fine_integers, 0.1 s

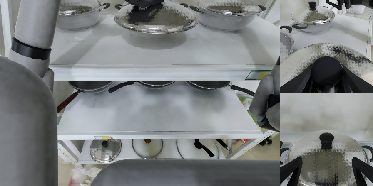R 649 -323 167, 98 0 -18, 0 -100 0, 75. L 519 13 158, 40 -86 -31, -91 -42 1, 40. Base. Camera 63 60 244, 70 0 -72, 0 -100 0
64866,-32307,16665,-24138,14,-20078,7536,51886,1290,15834,17972,-11293,12986,3986,0,0,0

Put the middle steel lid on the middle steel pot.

64866,-32297,16673,-24139,-3,-20062,7690,51915,1346,16035,17967,-11295,13052,0,0,0,1
